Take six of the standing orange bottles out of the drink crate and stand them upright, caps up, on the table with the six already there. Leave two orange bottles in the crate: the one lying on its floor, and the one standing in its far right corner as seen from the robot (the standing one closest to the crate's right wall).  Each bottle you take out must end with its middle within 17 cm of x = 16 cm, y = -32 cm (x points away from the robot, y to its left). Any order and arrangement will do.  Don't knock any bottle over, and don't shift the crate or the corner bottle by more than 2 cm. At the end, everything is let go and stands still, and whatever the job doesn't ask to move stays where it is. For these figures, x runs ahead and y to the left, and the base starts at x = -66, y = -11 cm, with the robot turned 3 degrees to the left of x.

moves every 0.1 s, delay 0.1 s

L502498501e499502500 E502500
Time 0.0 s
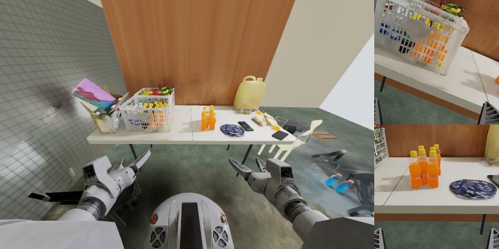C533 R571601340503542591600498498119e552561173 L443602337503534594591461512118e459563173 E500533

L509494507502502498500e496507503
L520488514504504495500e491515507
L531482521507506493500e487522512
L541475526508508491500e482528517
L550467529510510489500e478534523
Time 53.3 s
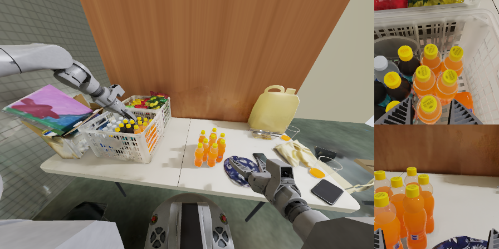C533 R567600343502542591600498499119e550560176 L408588403517585549596496474045e384496283 E500533

L498507502e503495503
L498507502e503495503
L501496506
L501499504
L499502501
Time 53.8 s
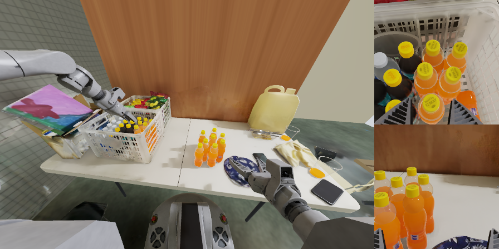C533 R567600343502542591600498499119e550560176 L407592404517585549596496474045e385496284 E500533

hold
hold
hold
hold
hold
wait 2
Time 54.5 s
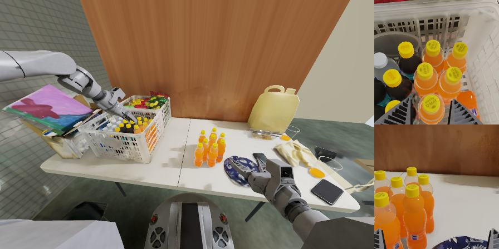C533 R567600343502542591600498499119e550560176 L407592404517585549596496474045e385496284 E500533

hold
L501511503
L502520506
L502523505
L501513503
L500510502
L500510503
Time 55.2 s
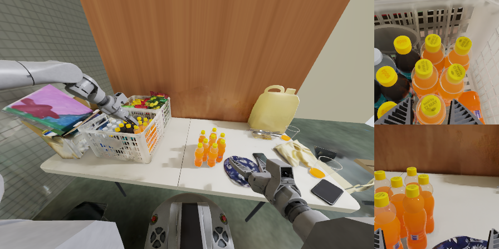C533 R567600343502542591600498499119e550560176 L408599406517585549596496474045e386498286 E500533

L501512503
L501509503
L500507502
L500506501
L501506501
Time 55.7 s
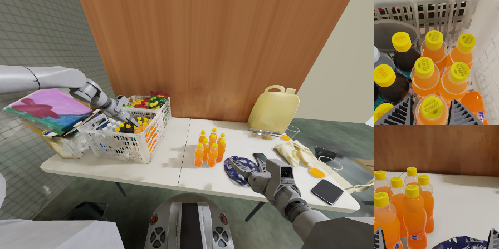C533 R567600343502542591600498499119e550560176 L408604407517585549596496474045e386499288 E500533

L501506502
L501506502
L501504501
hold
hold
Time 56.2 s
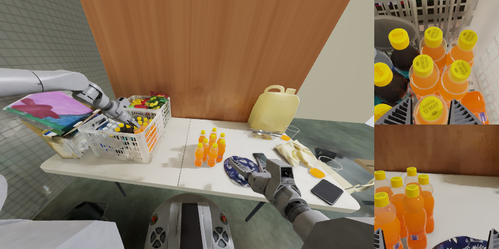C533 R567600343502542591600498499119e550560176 L408606408517585549596496474045e387500289 E500533

hold
hold
L500499500500500500460
L500499500500500500460
L500499500500500500473
L500499500500500500474
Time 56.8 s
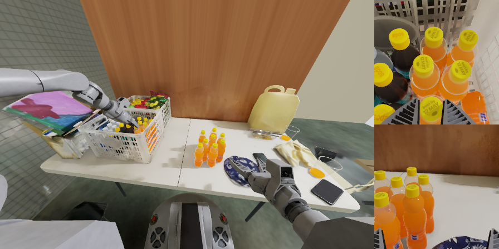C533 R567600343502542591600498499119e550560176 L408606408517585549596496474027e387499289 E500533

L500499500500500500474
L500490499
L500480499
L502459501
L504443502
L504434502
L504434502
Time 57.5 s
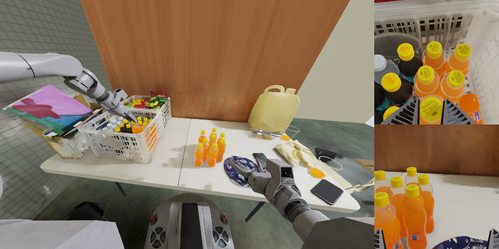C533 R567600343502542591600498499119e550560176 L408589407516586549596497474027e388493287 E500533

L504434501
L504435501
L508437501
L511438502
L517448502
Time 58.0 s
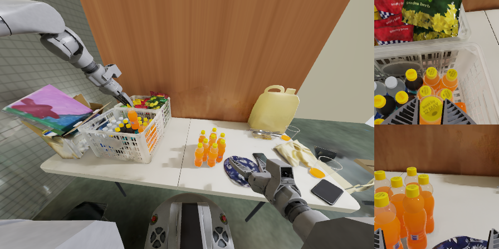C533 R567600343502542591600498499119e550560176 L410562407516586549597496474027e392483286 E500533

L521458501e521472501
L526468501e522474501
L529465504
L535473504502502500490
L535483501
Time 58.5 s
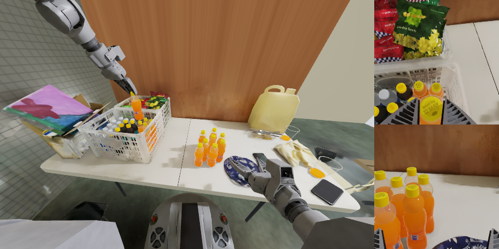C533 R567600343502542591600498499119e550560176 L421546407517586549596496474027e401472288 E500533

L538489502e520484503
L538492502500502500490e522483503
L538491504502503500490
L540494504
L538501502
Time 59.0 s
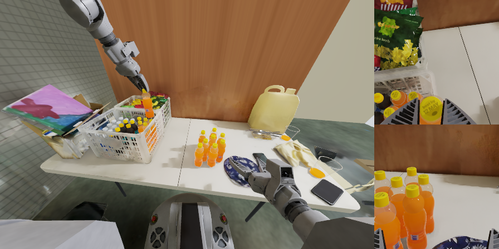C533 R567600343502542591600498499119e550560176 L439543408518586548596496471027e410466290 E500533

L539501502500502500490e521489504
L538501502e522489504
L540497503501503500490
L539499503502503500490
L539503501
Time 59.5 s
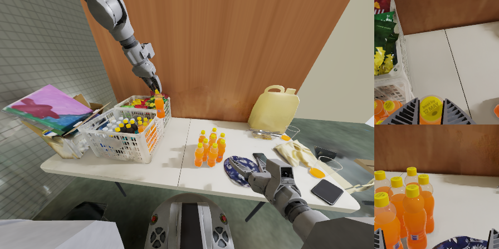C533 R567600343502542591600498499119e550560176 L456544409519586548595496469027e419463293 E500533

L540503501500502500490
L539503502
L540503502500502500490
L541502502501503499490
L540503501
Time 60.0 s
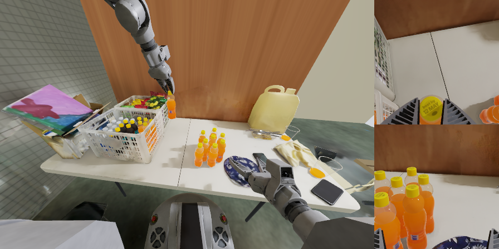C533 R567600343502542591600498499119e550560176 L477546410521586547594496465027e429462297 E500533

L539503501500502500490
L540503501
L541503501500502500490
L540505501
L540506501500502499490
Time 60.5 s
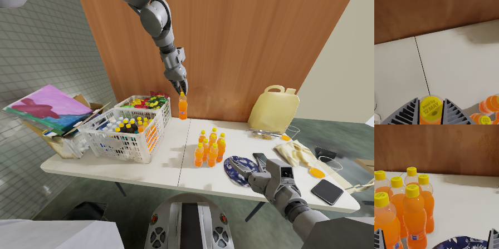C533 R567600343502542591600498499119e550560176 L493548411522586547593497463027e439462301 E500533

L539508501
L539510501500502499490
L538513501e518513512
L537516500500502500490e517515513
L534522500
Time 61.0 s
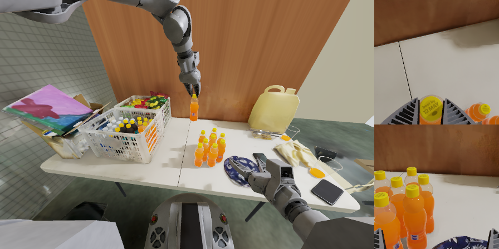C533 R567600343502542591600498499119e550560176 L511552412523585547592497461027e450466305 E500533

L532524500
L531525500
L529527499500501499490
L524531499e505518513
L520533499e502520514
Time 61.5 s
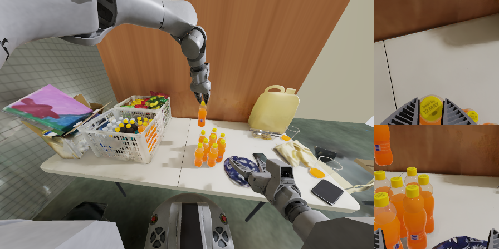C533 R567600343502542591600498499119e550560176 L526566413524585547591497459027e458473311 E500533

L514538500
L511538500
L508538499
L505538499
L503538499
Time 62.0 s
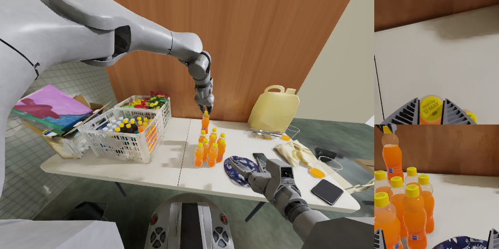C533 R567600343502542591600498499119e550560176 L530582413524585546591496459027e458481316 E500533

L502538499e495521512
L501523499e495515508
L501521499
L501521501
L501523500
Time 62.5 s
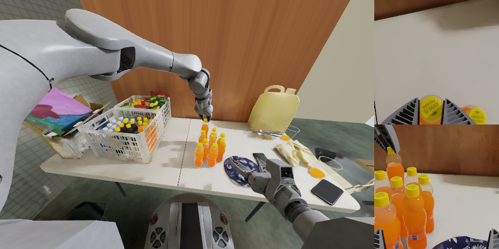C533 R567600343502542591600498499119e550560176 L530596413524585546591496459027e457488319 E500533

L501514499
L501511499
L501511500
L501512501
L501509500
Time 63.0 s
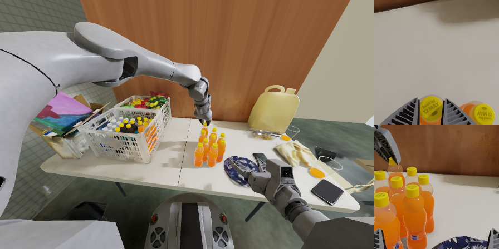C533 R567600343502542591600498499119e550560176 L530603413524585546591496459027e457492321 E500533

L501507500
L501506500
L501506501
L501506501
L501505501
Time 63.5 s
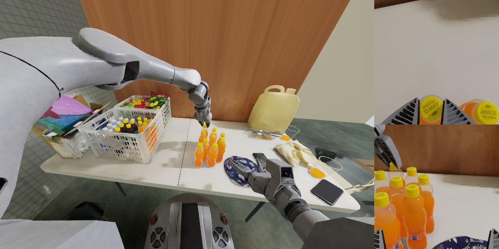C533 R567600343502542591600498499119e550560176 L531607413524586546591496459027e457494322 E500533

L501503501
hold
hold
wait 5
L500500500500501500514
L500500500500501500514
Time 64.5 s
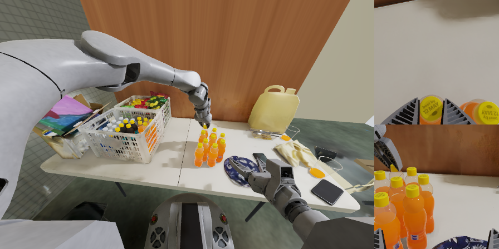C533 R567600343502542591600498499119e550560176 L531608413524585546591496459027e458494322 E500533

L499500499500500500514
L499500499499500500505
hold
hold
L501501497
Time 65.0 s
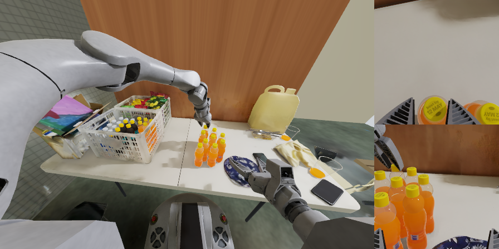C533 R567600343502542591600498499119e550560176 L530608413524585546591496459039e457494322 E500533

L498486494
L494469492
L486462494
L478465496
L471472498502499500500
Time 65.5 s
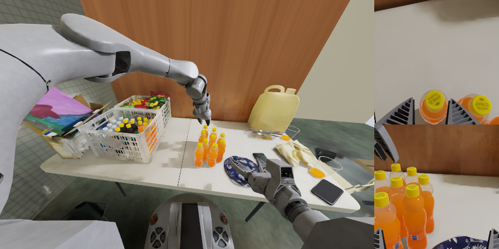C533 R567600343502542591600498499119e550560176 L527599410525586545591496458039e452488320 E500533

L468476499
L464481501502498499500
L461484503e463494493
L461486503502498500500e463497493
L461489502
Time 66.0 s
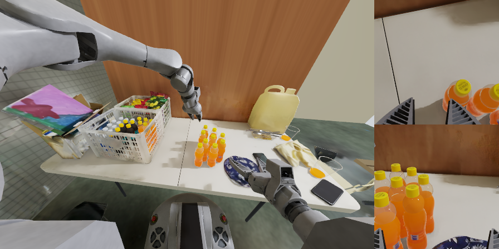C533 R567600343502542591600498499119e550560176 L512590408525585547592496460039e436481316 E500533

L461491502502498499500
L461492503502498499500
L461492503502497499500
L461491503502497500500
L461491502502498500500
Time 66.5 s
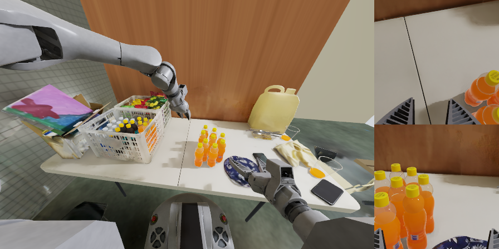C533 R567600343502542591600498499119e550560176 L494587408524583550593496463039e421481311 E500533

L461491502502498499500e468505485
L460492502502498499500e467507484
L460493501502497499500
L461494500502497499500
L461492502502498499500
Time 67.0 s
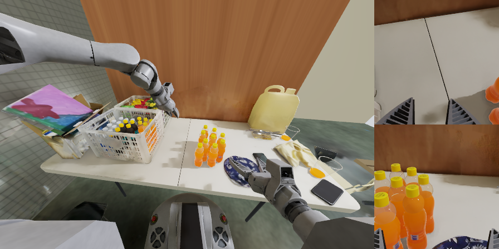C533 R567600343502542591600498499119e550560176 L475584408523582553594496466039e407483303 E500533

L461492502502498500500
L460493501502497500500
L461493501
L461492501502498499500
L460492502502498499500e478512481
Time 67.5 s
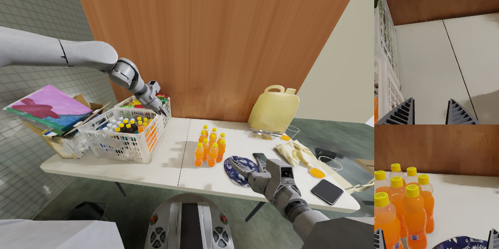C533 R567600343502542591600498499119e550560176 L456581408522580556595496469039e396485294 E500533

L460493501501498499500e480513481
L460496500501497500500
L460496500
L461494501501498499500
L459496501
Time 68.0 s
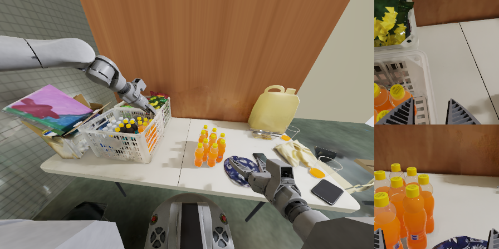C533 R567600343502542591600498499119e550560176 L438578408521578558596495471039e388490286 E500533

L460502503501498500500
L461506504
L476505502
L483513502
L485519504500499500500
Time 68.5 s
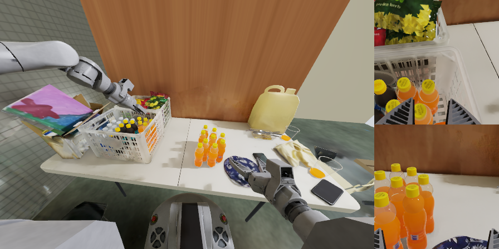C533 R567600343502542591600498499119e550560176 L425580410521577560596495473039e385493282 E500533

L484520505
L490512503
L494511503
L496511504
L497512503
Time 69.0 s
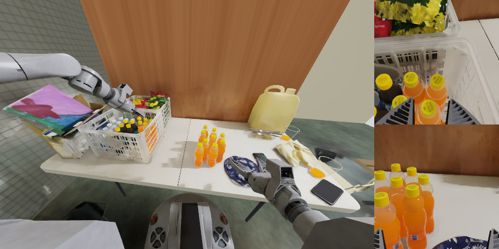C533 R567600343502542591600498499119e550560176 L421586412521577560596495473039e385495283 E500533

L497510503
L497509502
L497508502
L498507502
L497507502
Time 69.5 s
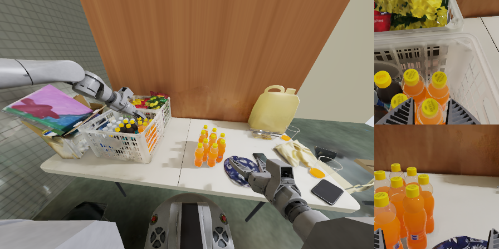C533 R567600343502542591600498499119e550560176 L420590413521577560596495473039e385496284 E500533

L497507502
L497505501e503495502
L498503500e503494501
L500492504
L501494503
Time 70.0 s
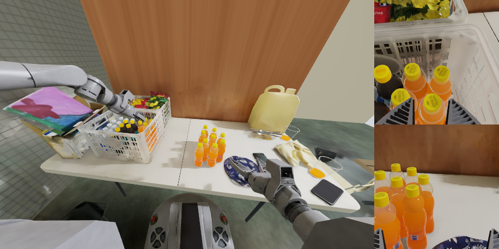C533 R567600343502542591600498499119e550560176 L420593413520578559596495473039e386496285 E500533

hold
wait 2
L501510504
L502519507
L502524505
L501516502
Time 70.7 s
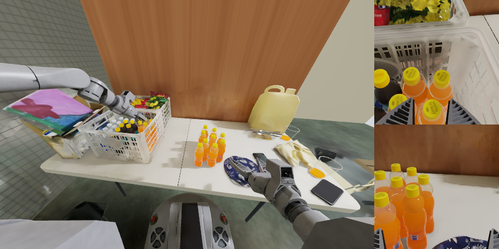C533 R567600343502542591600498499119e550560176 L421597415521577560596495474039e387496288 E500533

L500513502
L500513503
L500514503
L500512502
L500510501
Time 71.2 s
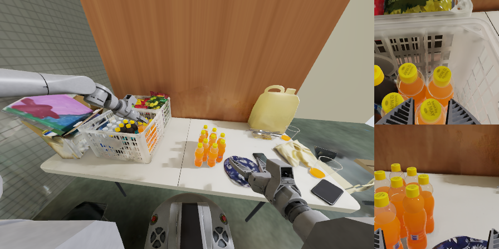C533 R567600343502542591600498499119e550560176 L421602417521577560596495474039e388498291 E500533

L499509501
L499508501
L499508501
L499508501
L499506500
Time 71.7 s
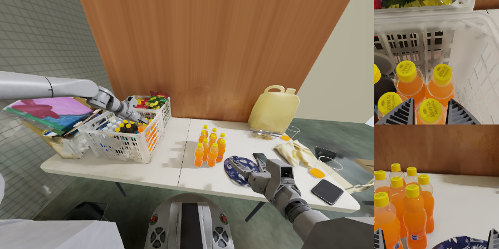C533 R567600343502542591600498499119e550560176 L422605418521577560596495474039e389499292 E500533

L499504500
L499503500
L499502499
L499502499
L499502499
L499502499
hold
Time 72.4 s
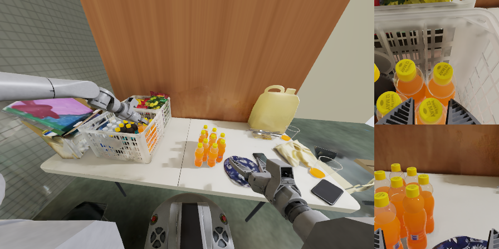C533 R567600343502542591600498499119e550560176 L422606418520577560596495474039e389499293 E500533

hold
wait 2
L499500500500500500461
L499500500500500500461
L500499500500500500474
L500499500500500500474
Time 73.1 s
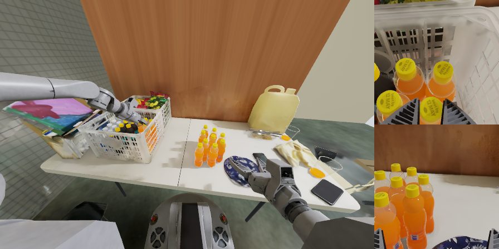C533 R567600343502542591600498499119e550560176 L421606418520578560596495473027e389499293 E500533

L500500500500500500474
L500493500
L500487499
L501469499
L504453499
L505439500
L504436499
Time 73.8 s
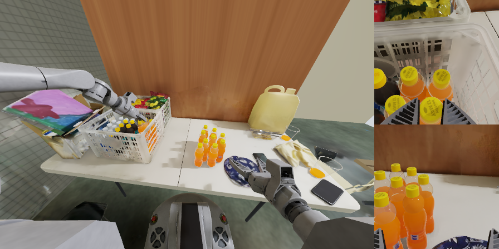C533 R567600343502542591600498499119e550560176 L421595416520578559596495473027e389495290 E500533

L504433499
L504433499
L506433499
L507434498
L511439497e508481495
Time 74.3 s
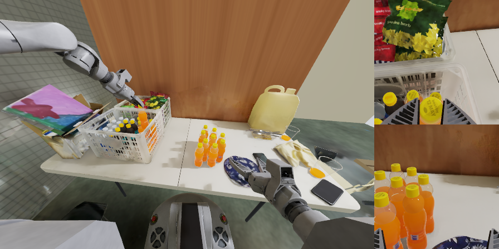C533 R567600343502542591600498499119e550560176 L423566414520578559596495474027e391484285 E500533

L515444496e509482496
L520458494501502500490
L523464495
L530472495501503500490
L533479494501504500490
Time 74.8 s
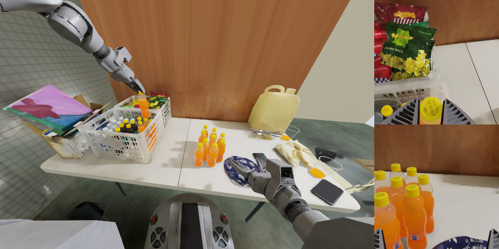C533 R567600343502542591600498499119e550560176 L431545412521578559596495472027e395477284 E500533

L537488493500504500490
L539494493500504500490
L540497495501505500490
L540499495501505499490
L541500494501505499490
